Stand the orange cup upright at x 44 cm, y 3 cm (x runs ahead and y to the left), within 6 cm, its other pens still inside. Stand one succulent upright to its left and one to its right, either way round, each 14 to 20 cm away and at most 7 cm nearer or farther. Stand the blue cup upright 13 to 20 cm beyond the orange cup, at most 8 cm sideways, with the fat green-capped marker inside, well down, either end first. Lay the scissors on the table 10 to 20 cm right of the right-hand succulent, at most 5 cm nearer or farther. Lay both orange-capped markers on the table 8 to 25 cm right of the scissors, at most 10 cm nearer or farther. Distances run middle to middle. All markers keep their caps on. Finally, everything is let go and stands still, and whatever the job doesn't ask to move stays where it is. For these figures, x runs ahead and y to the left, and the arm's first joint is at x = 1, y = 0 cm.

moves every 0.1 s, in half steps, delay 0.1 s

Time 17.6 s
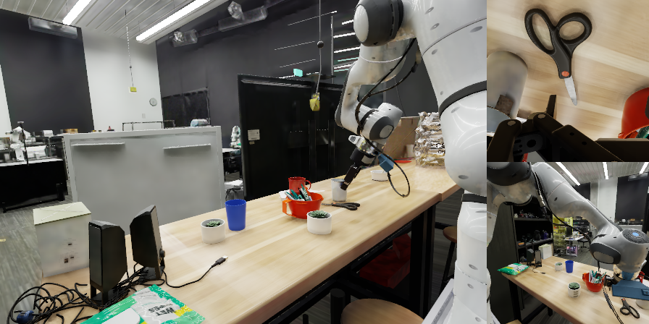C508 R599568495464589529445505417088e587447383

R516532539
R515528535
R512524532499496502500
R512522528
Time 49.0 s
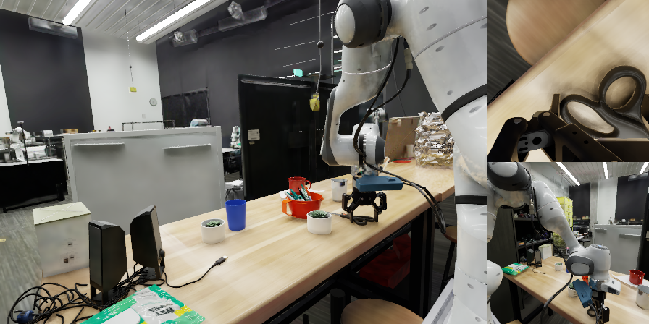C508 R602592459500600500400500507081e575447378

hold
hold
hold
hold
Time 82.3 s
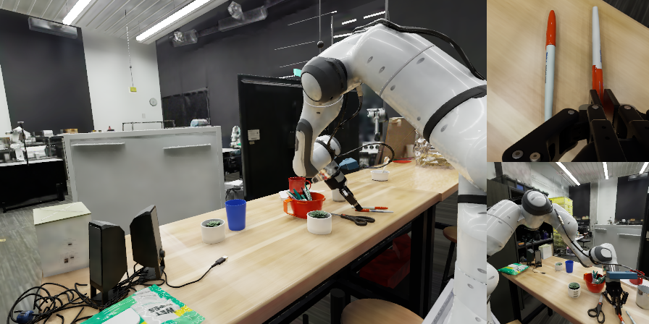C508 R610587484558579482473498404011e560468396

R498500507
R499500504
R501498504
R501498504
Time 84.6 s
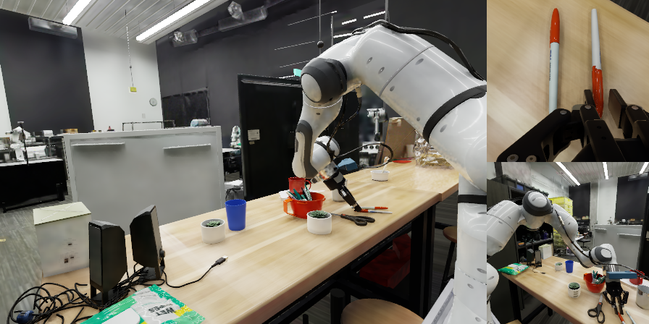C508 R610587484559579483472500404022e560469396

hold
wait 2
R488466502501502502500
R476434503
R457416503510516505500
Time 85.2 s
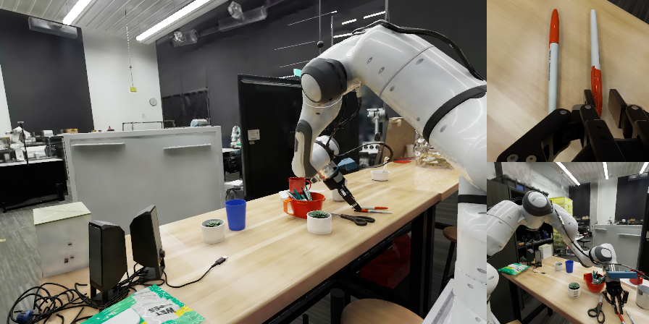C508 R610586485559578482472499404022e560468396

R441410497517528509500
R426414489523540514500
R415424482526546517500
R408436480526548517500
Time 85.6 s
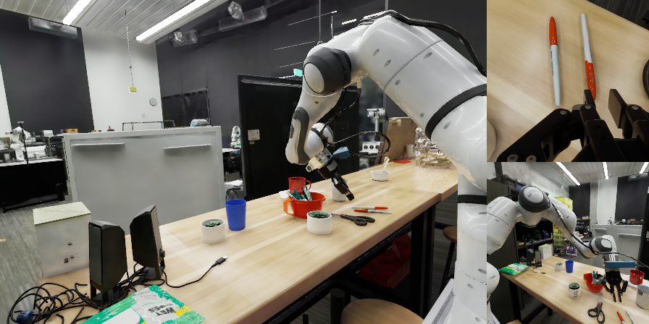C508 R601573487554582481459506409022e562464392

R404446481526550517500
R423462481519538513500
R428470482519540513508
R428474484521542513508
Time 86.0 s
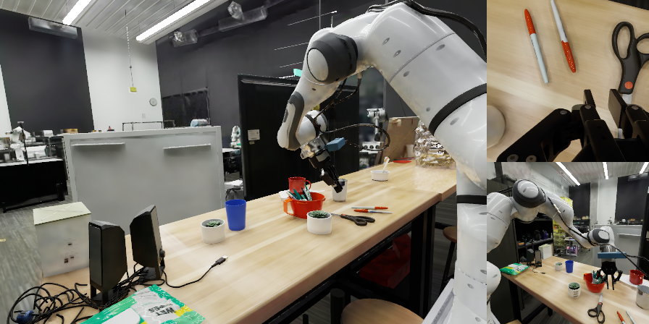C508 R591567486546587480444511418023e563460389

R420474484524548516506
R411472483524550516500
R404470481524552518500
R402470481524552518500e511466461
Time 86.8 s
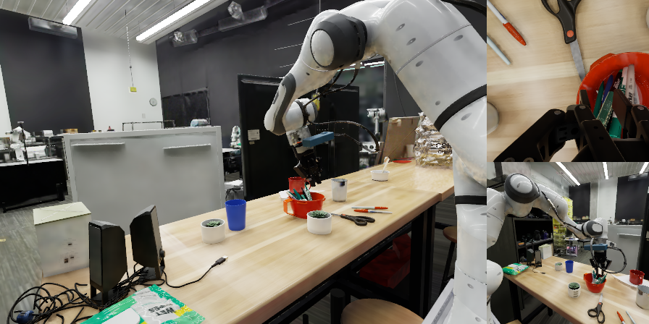C508 R565559485527595485413518454031e563455382

R443492484517532514500
R445496485517532514500
R452496485517528514500
R464508484514522512500
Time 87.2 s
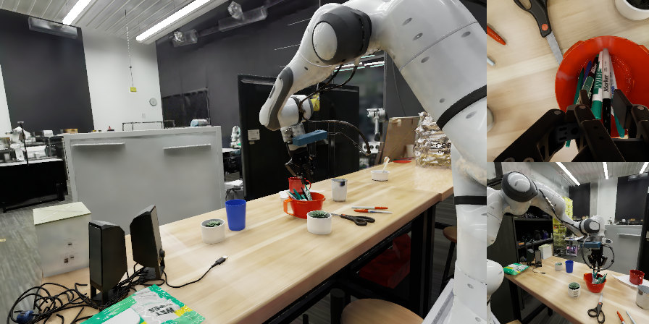C508 R559557485523596487408517465031e563453380

R474516483512518511500
R480522483509516510500
R485524484507514510500
R483524486507512510500
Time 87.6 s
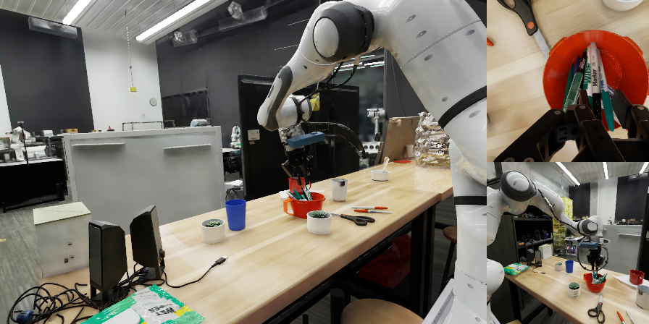C508 R555558484520597489406517471031e563453379

R484524488507512508500
R484524488507512508500
R484520490506510507500
R486516489506508507500
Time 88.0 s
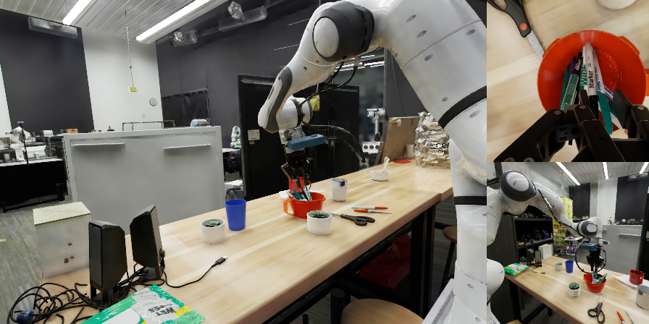C508 R555560484518598490405515474031e562453379

R489514491506508507500
R489512493506506507500
R489512493506506505500
R489510493506506505500
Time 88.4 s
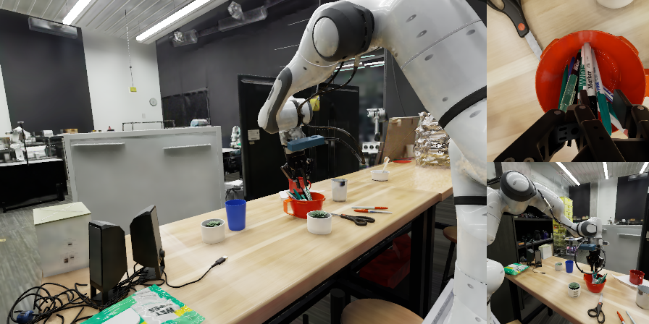C508 R554561484518598490404515475031e562453379

R491508490506506505500
R496502493503504503500
R500498494
R501494496
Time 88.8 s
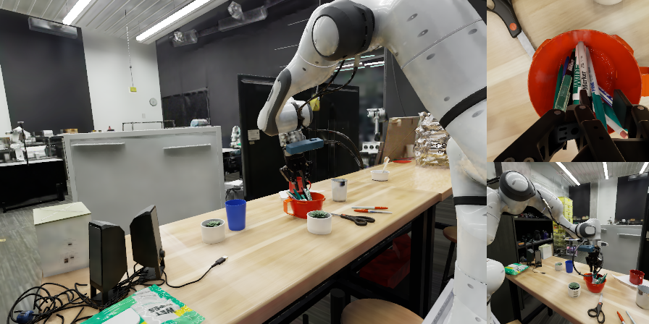C508 R553563483517598492404514477031e562452378

R501494498
R500496500
hold
hold
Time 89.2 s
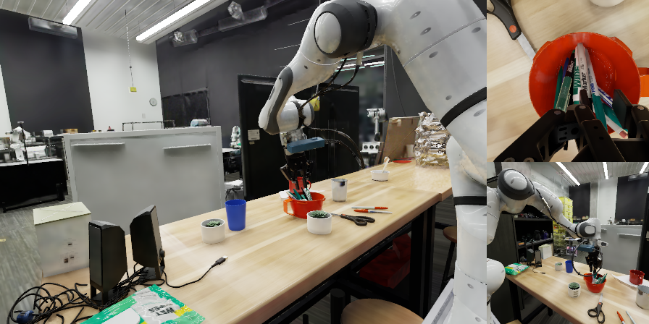C508 R553562483515598492403513478031e563452377

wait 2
R504518501500490500500
R509534503500480500500
R511548503500480500500
R511554501499482498500
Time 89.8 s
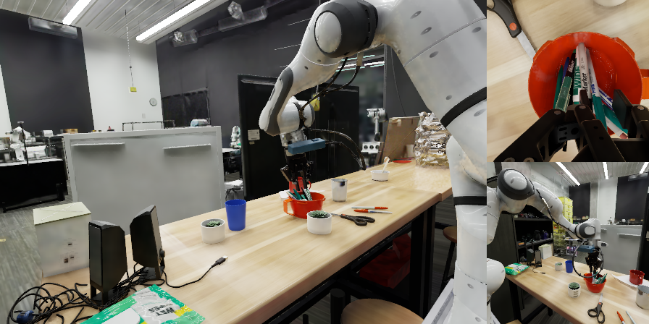C508 R554563482515599493404513474031e563452377

R507542504499488498500
R509542508498492499500
R507538510
R508538512
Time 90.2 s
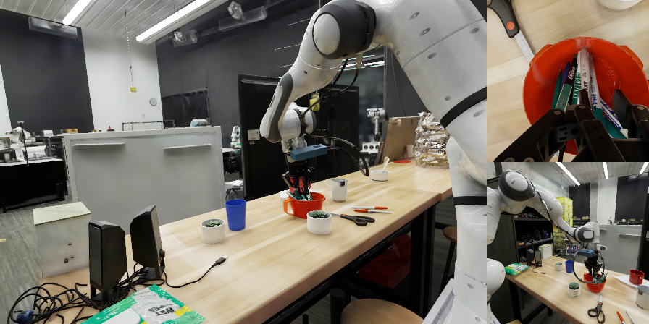C508 R554569481516598493405514470031e561453377

R508532514
R508530512
R508530512
R505528511
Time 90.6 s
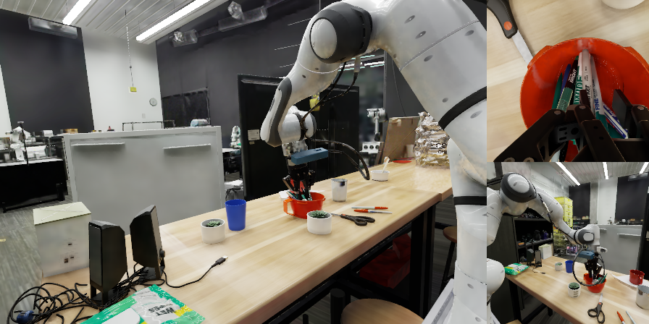C508 R555572481517598493405514470031e561454378

R505530511
R507530510
R506526513
R506522513
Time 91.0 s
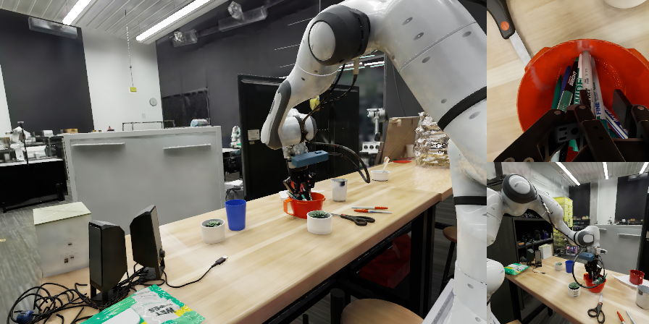C508 R555574481517598493405514470031e560454379

R506516513
R503514511
R503514511
R503514511
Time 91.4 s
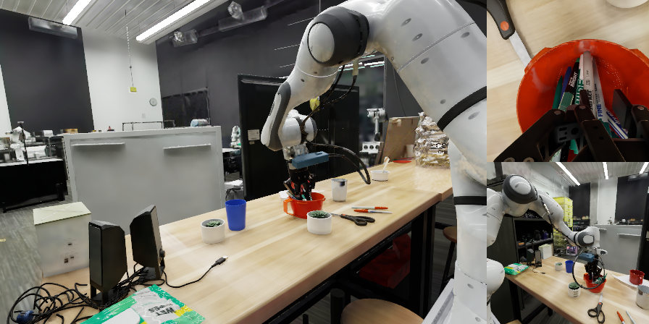C508 R556575481517598493406514470031e560455379

R503512511
R503508510
R498502509
R496498507
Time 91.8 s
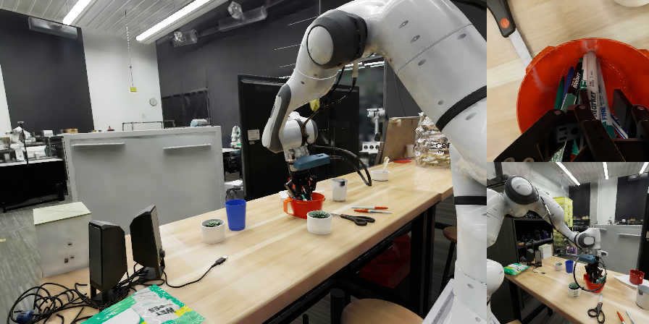C508 R556577481516598493406513469031e560456381

R495496506
R497496503
hold
hold
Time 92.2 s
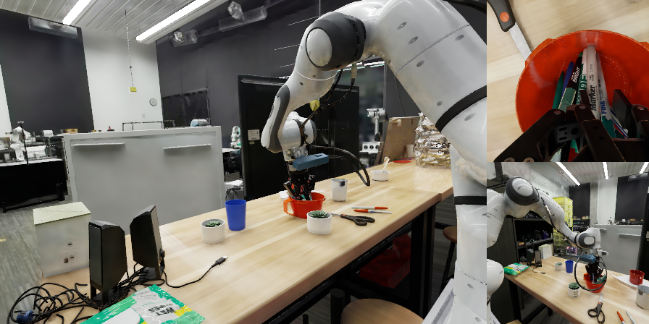C508 R556577483516598494406514468031e559456381

R503500495
R503500495
R503500495
R501498496
R501498496
R501498496
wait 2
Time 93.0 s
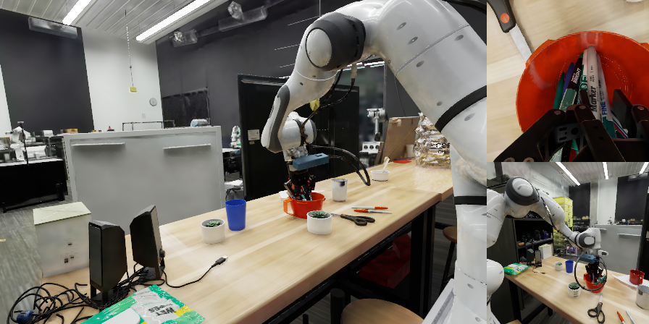C508 R556577482517598493406514468031e559456381

hold
R500498500500500500469
R500498500502500499469
R500498500502500499472
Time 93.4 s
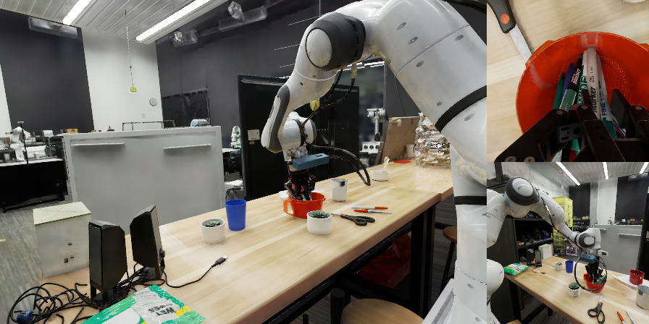C508 R556577482517598493406514468023e559456381

R500498500502500499481
R500498500502500499481
R500498500502500499481
hold
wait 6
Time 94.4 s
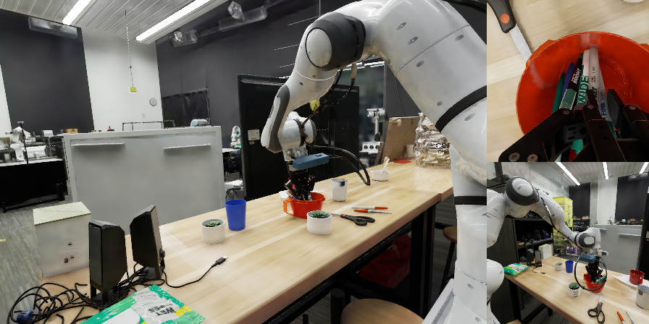C508 R556577482517598493406514468019e559456381

hold
hold
hold
hold
R500486500
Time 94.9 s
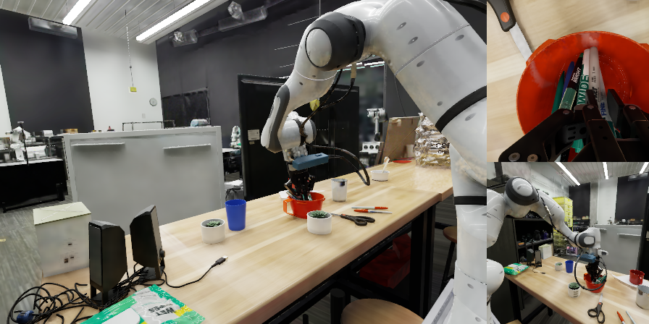C508 R556577483517598494406514468018e559456381

R499468502
R496462501499492504490
R495460497500484508490
R493468492500470513490
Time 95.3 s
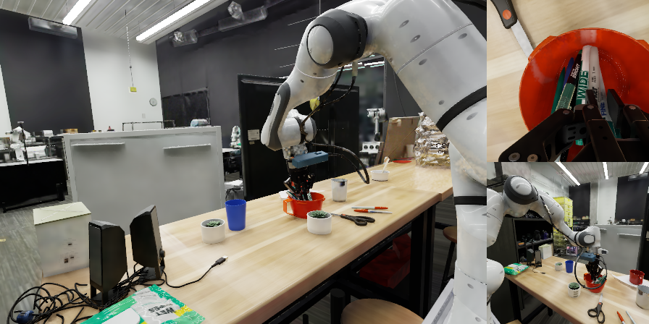C508 R555573484515599496406513467018e561454380

R496478487501456518490
R495490483502448520490
R491496478503446524490
R487498477504446526490
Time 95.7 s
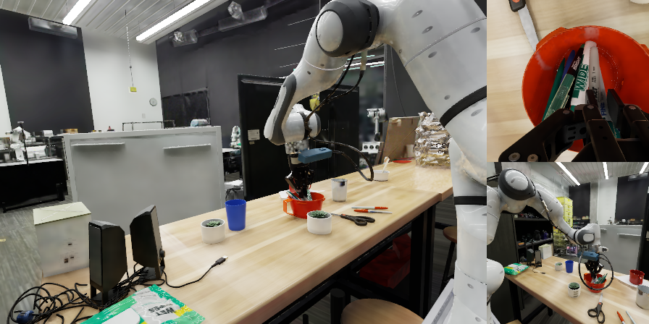C508 R555570483510599499413508451018e565451378

R485498477504446528490
R484496480505446530490
R484496482505444530490
R485496484505444530490
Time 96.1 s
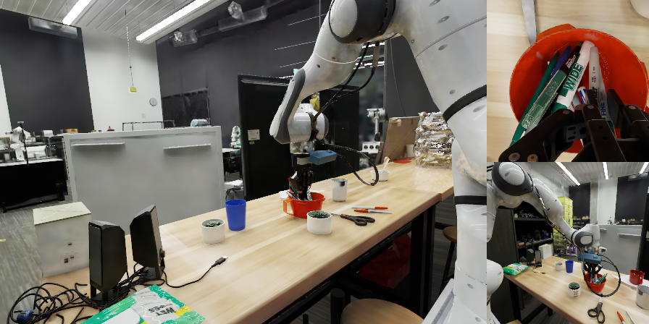C508 R553571480498600503431500428018e571447376

R485496486505444530490
R489502491505458524490
R490508495503470518490
R491512497504480513490
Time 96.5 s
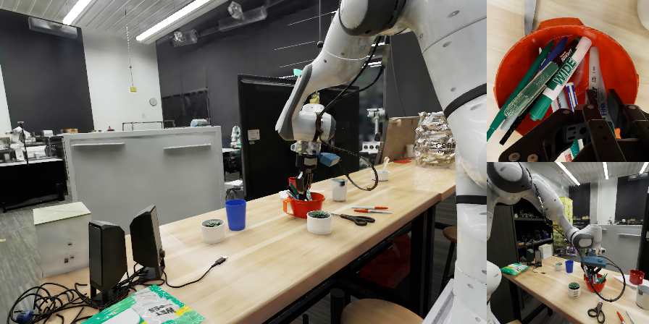C508 R552571478487599503447495416018e575445375

R489510499503486511490
R490506501502490508490
R493502504502494508490
R493500506502496506490
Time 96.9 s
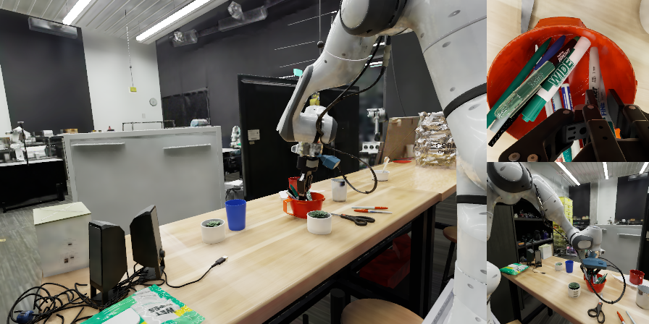C508 R551573477485599503452495413018e576445376

R495500506502496506490
R495500506502496506490
R497500505500496506490
R499500504
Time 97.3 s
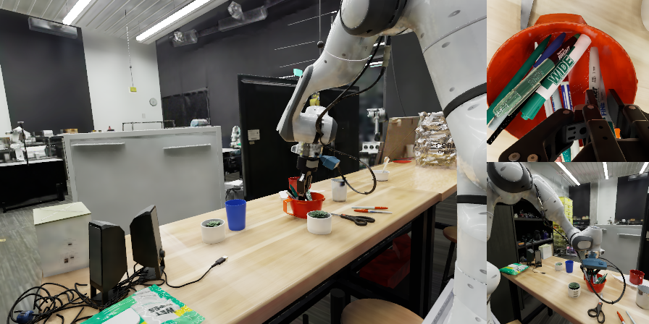C508 R551573477483599503453495412018e576445376

R499498502
R497498503
R494498502
R494498502
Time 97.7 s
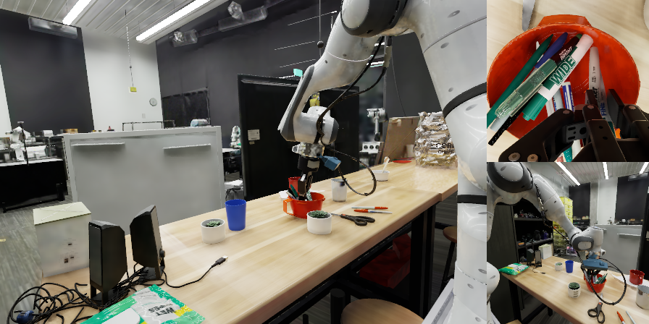C508 R551573477482598503454494412018e576445376

hold
hold
hold
hold
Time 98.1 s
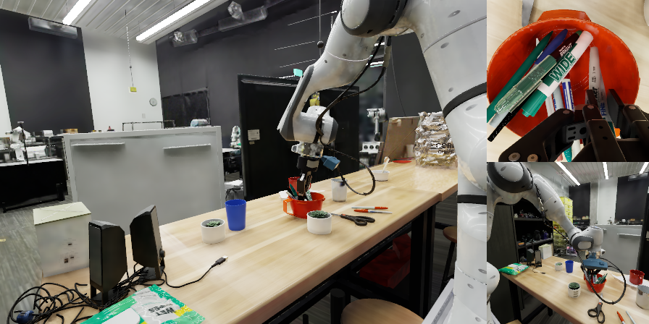C508 R550573478481598503454494411018e576445376

hold
hold
hold
hold
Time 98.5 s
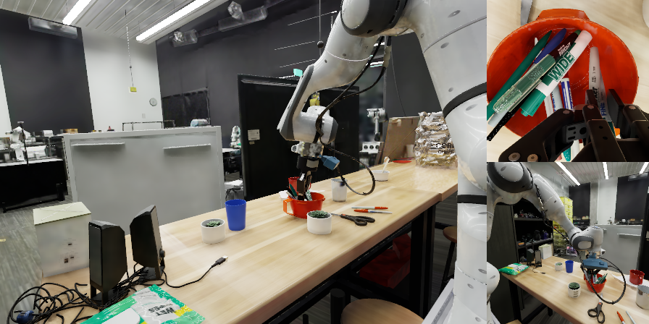C508 R550572477481598503454494411018e576445376

hold
R502502501
R502502501501502498514
R502502501501502498509
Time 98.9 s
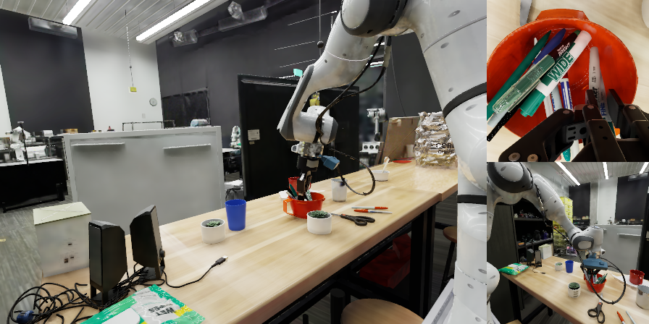C508 R550572477481598502454493411018e576445376

R502502501501502498509
hold
hold
hold
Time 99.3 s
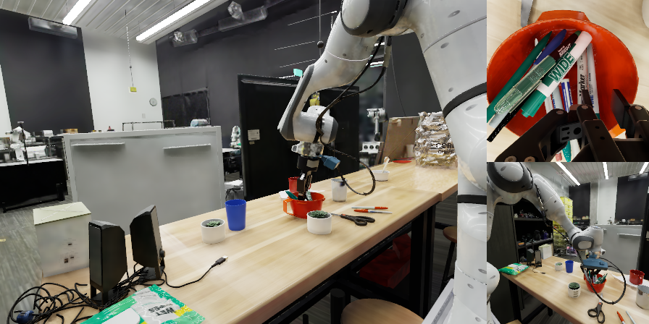C508 R551572477481598502454493412027e576445376

hold
hold
hold
hold
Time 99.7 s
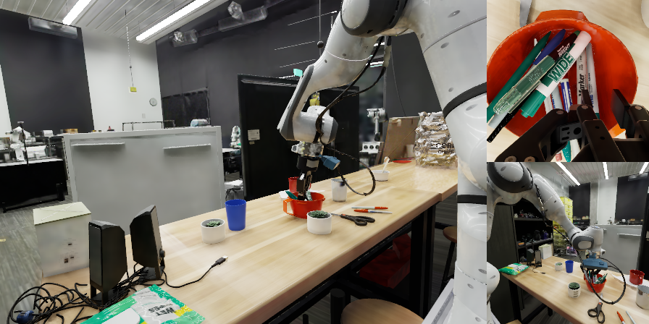C508 R550572477481598502453493412027e576445376

R502502501
R509464508
R514428512
R511424516498512492500
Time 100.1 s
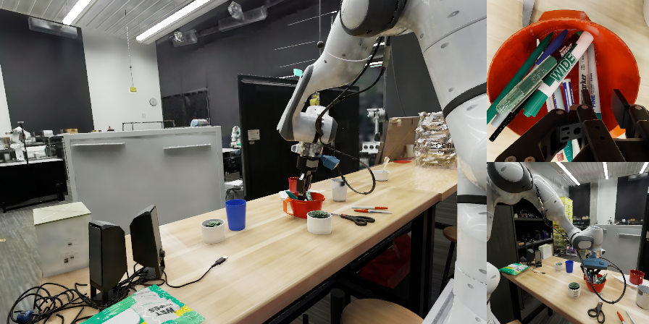C508 R551572478483599504453495412027e576445376

R505432509492524488500
R499452502487534483493
R496470501485540479493
R495480506487542477494
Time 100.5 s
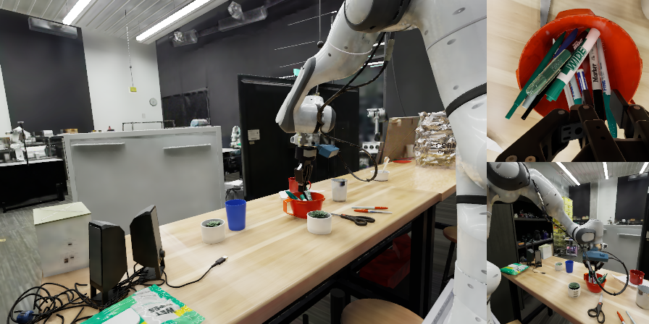C508 R553563482491599504442498418023e577444374

R500488513486544473500
R502494520485544471500
R504496526484544469500
R505498530486544469500
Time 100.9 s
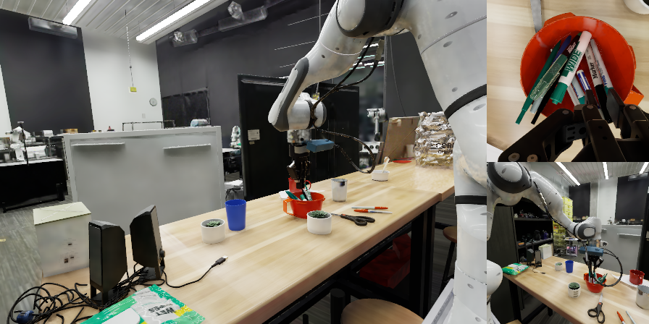C508 R552561483504600499423503436019e571447376

R503498530486544469500
R503498530486544467500
R503496530486544467500
R503496532486544467500
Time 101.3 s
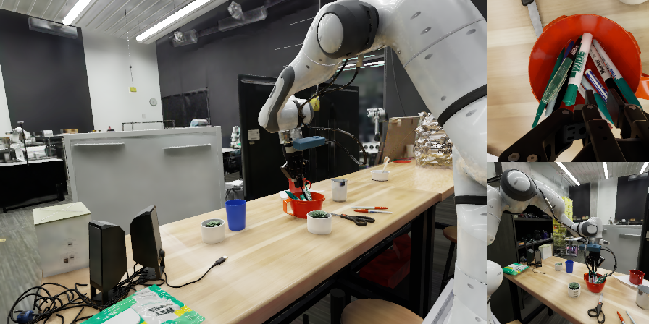C508 R551561487516598492413510452019e564453381

R503496532486544467500
R503498532484546469500
R506500534484546469500
R505504532485546471500
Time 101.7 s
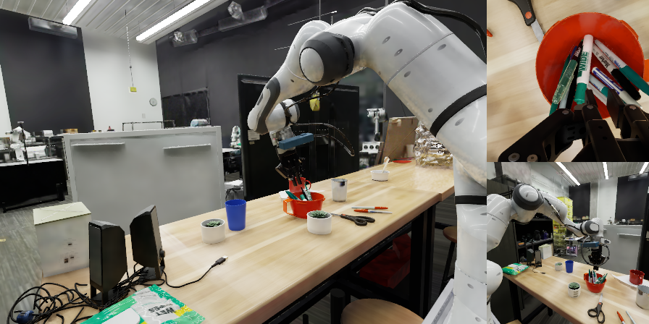C508 R551559490530594482407525474019e556465388

R502508529484546474500
R499516523486536481500
R495522518488526489500
R495526512490518495500
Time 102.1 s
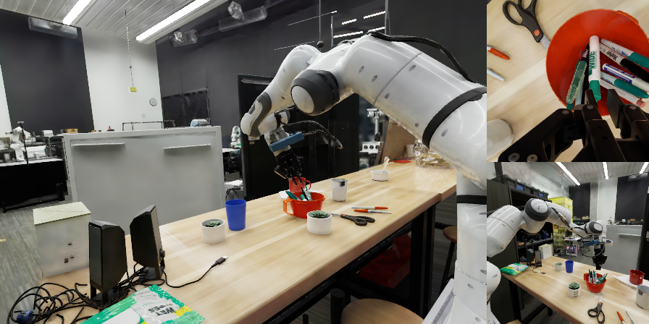C508 R553560494538588473408537491019e553476397

R495524506489516499500
R495520504490516501500
R496516501490514503500
R496510499489510505500
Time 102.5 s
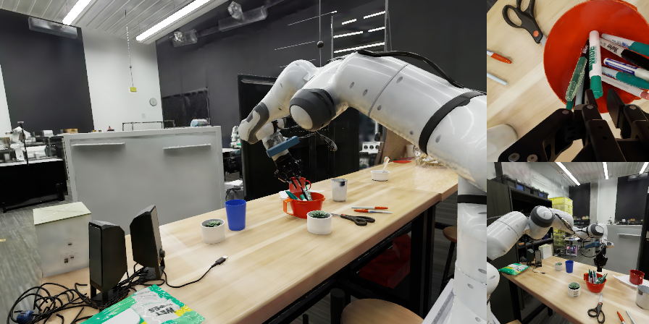C508 R553563496541586470409542496019e553483401

R494506495490508507500
R494502493490506509500
R491502492491506511500
R493500490491506511500
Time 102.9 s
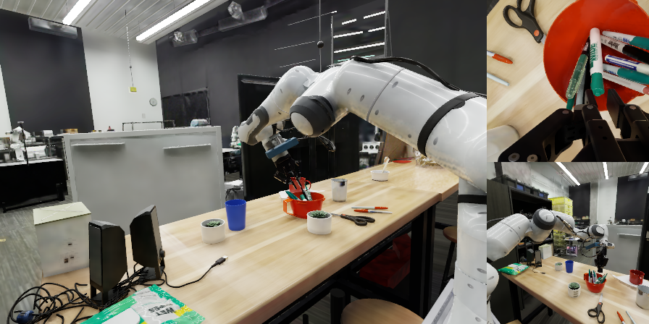C508 R553564496542585468410543497019e553486403

R496500493492504509500
R499500496495502506500
hold
R498502499
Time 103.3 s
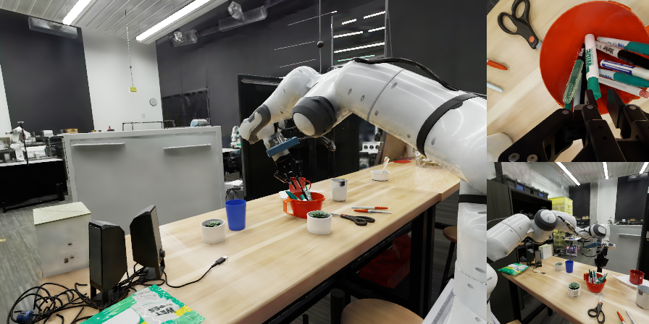C508 R553564495537586465408539498019e555486404

R498502499
hold
hold
hold
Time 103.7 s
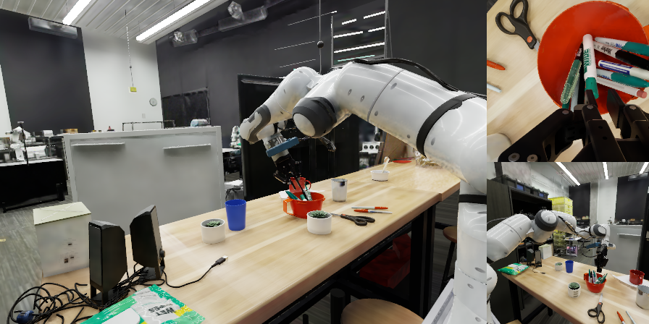C508 R552564495537586464408539497019e555487405

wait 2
R507510489
R511520482
R511520480
R515524481
R516522485
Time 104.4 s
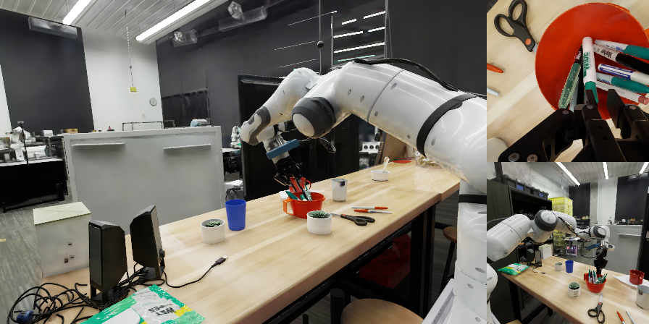C508 R553567493538585463408539497019e554487404

R517520487
R515514487
R515510487
R514510490
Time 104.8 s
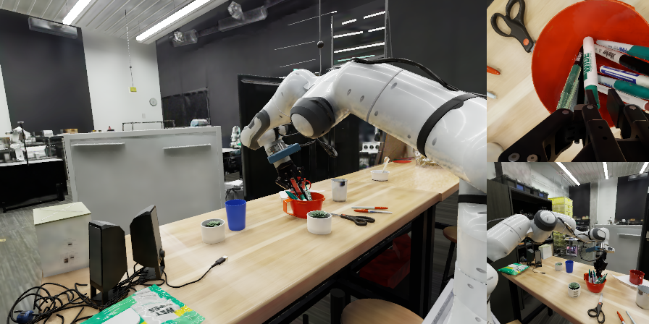C508 R554571493538585463408540497019e554487403

R512504490
R512506490
R512510490
R510510491
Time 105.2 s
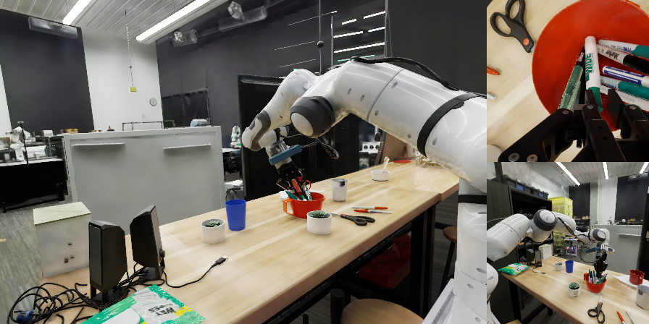C508 R555572492538585463408540497019e553486403

R508508491
R503504491
R502502491
R502502491
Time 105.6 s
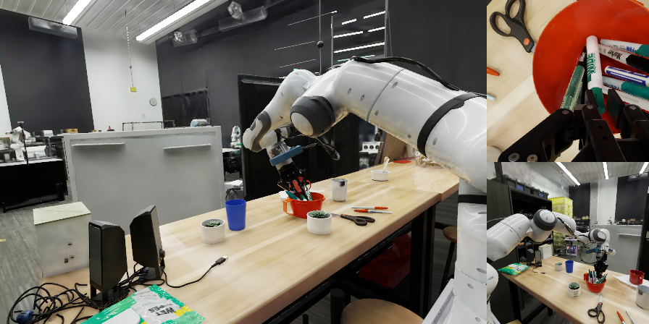C508 R556573492538585463408540497019e553486403

R503502491
R509504487
R513504488
R514506492
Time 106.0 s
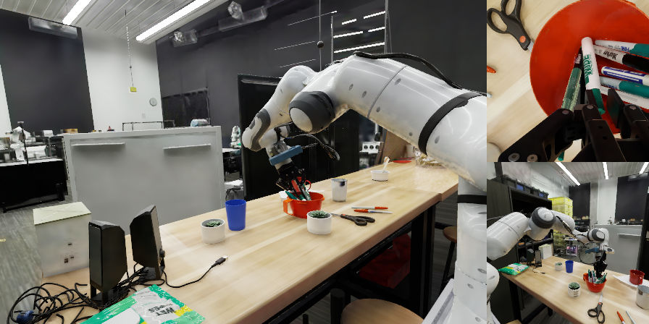C508 R555572492537586466408538497019e552484401

R511504497
R506502500
R503498503
R501498504
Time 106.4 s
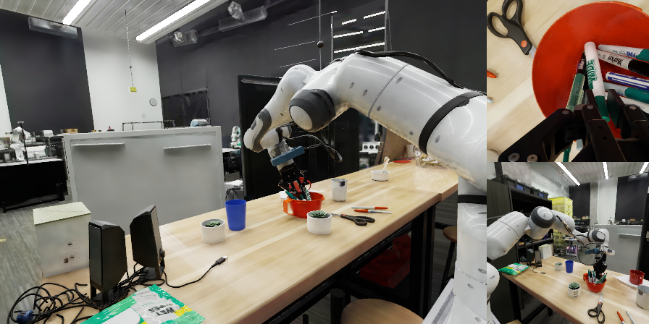C508 R556573491537586464408538497019e552483401

R501498504
R501498504
R501498504
R501498504
R501498504
R499498504
R499498502
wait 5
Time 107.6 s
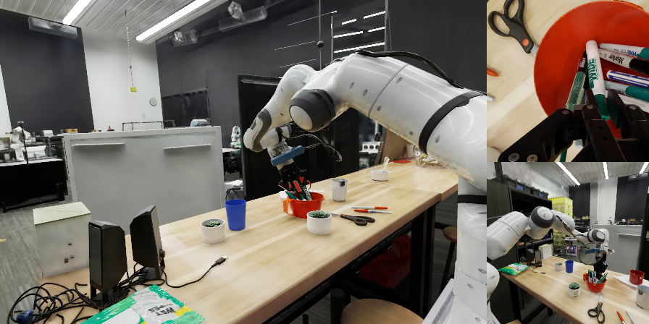C508 R556573491538586465408539497019e552483401

R500504500
R500506500
R500506500
R500506500
R500506500
R500506500
R500506500
R500506500
R500506500
R500506500
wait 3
